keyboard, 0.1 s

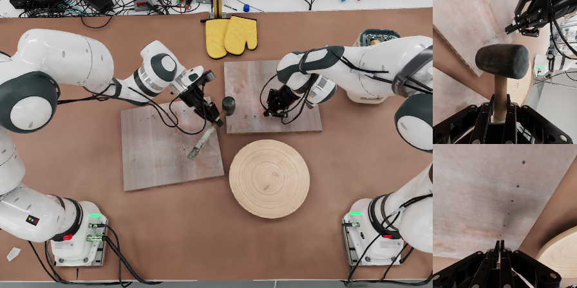R 174 978 500, -47 87 -14, 28 0 -96, 6. L -22 911 428, 63 60 -50, 49 -80 -34, 26. Camera 1034, -3 93 35, 100 3 0

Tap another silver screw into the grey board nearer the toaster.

R> f2 x6 L> x25
